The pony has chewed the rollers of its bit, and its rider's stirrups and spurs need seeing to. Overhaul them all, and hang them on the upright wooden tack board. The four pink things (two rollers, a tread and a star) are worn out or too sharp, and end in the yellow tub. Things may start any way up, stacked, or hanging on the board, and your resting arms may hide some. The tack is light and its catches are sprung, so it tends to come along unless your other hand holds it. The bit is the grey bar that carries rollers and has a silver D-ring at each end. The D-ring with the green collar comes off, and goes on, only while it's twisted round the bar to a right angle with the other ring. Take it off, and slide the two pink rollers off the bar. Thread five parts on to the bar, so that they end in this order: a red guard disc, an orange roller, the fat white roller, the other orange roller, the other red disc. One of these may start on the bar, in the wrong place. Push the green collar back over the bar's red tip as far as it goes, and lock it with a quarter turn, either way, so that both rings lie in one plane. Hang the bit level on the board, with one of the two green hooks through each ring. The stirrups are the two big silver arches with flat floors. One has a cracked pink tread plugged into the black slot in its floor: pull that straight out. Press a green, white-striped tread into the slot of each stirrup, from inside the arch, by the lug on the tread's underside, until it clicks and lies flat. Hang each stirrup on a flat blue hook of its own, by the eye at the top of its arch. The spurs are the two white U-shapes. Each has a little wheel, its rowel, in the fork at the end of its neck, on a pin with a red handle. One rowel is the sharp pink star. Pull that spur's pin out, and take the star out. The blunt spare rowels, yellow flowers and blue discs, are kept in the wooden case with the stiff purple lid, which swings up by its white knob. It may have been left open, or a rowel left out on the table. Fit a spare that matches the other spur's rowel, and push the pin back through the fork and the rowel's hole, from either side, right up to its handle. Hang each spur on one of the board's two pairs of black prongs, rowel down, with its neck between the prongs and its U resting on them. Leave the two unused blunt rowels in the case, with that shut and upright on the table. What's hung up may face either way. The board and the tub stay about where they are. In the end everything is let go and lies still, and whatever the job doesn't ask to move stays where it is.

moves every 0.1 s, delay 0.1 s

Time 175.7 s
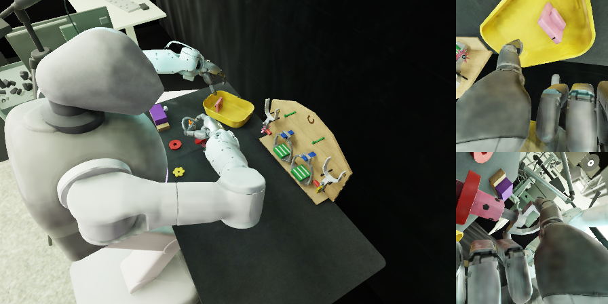C551 R465691436422550537452490413065e508637325 L488698511517598491542501591074e385638473

R519499500488521529490e498518480
R519502497487520530490e497517480
R517505493486518530490e496516479
R514506490486516530490e496515479
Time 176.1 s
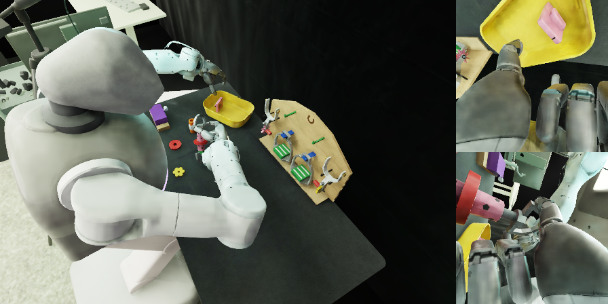C551 R473691436420522556441449437065e507645316 L488698511517598491542501591074e385638473

R512507488487514529490e495513480
R510508487488512528490e494512480
R508507486489511528490e494511481
R506505486490510527490e494510481
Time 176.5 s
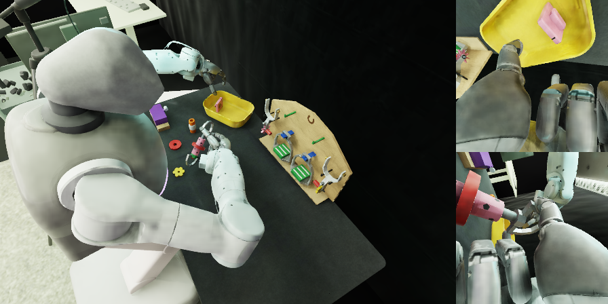C551 R478694430429500570462416461065e505651308 L488698511517598491542501591074e385638473

R504504486491508525490e494509482
R502503486492506523490e494507484
R501501487493505522490e495506485
R501500488494505520490e495505487
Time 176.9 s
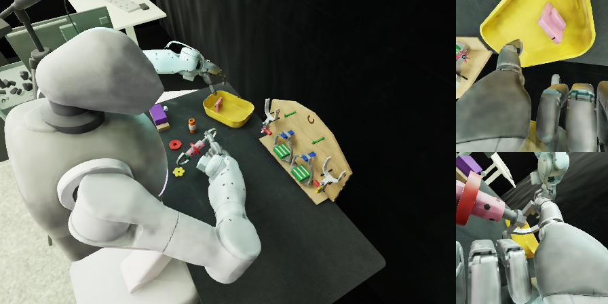C551 R480695424440485579493403477065e502654300 L488698511517598491542501591074e385638473

R500500490496504517490e496504489
R500499492497503514490e496503491
R499498493497502511490e497502492
R500499495498501507490e498502495
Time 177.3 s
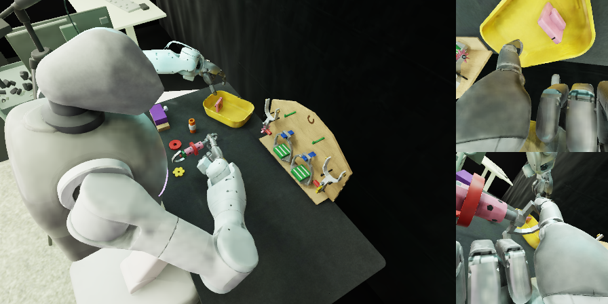C551 R480695420450477583516403482065e500656296 L488698511517598491542501591074e385638473

R500500498499501504490e499501497
Re500500499
hold
hold
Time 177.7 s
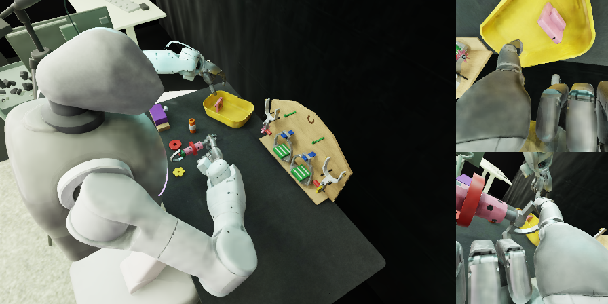C551 R479695419452475584521404484065e500656295 L488698511517598491542501591074e385638473

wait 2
R502500500500501501490e500500500
R506501501498503504490e499502500
R510504503496506509490e498504500
R513506504494509513490e496506501
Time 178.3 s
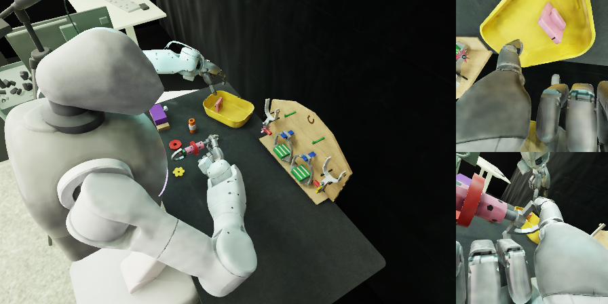C551 R481695420456475586526405485065e499657294 L488698511517598491542501591074e385638473

R516508504493510517490e495508500
R518510503492512521490e494509500
R517512502490513524490e493509500
R515514500490512526490e493510500
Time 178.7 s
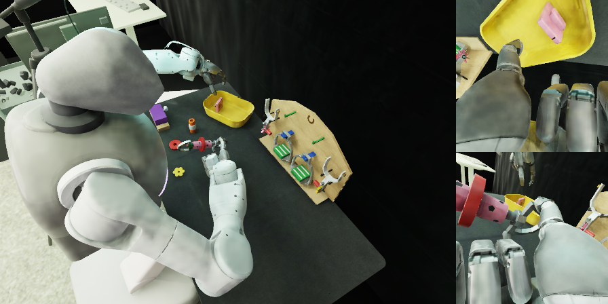C551 R489699421480476595550414489065e497660295 L488698511517598491542501591074e385638473

R513514499490511528490e492511500
R510513497491511530490e491511499
R507511496492510531490e491511499
R504510496493508531490e491510499
